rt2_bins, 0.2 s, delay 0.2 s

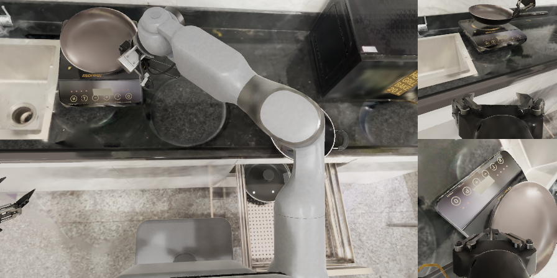R 663 182 110, 30 44 -85, 51 68 53, 4. L 290 443 92, 73 -32 -61, -38 -93 3, 88. Camera 152 2 846, 33 -10 -94, -4 -100 9

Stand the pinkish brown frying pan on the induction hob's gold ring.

0 128 128 128 128 128 129 255 128 128 128 128 128 128 0
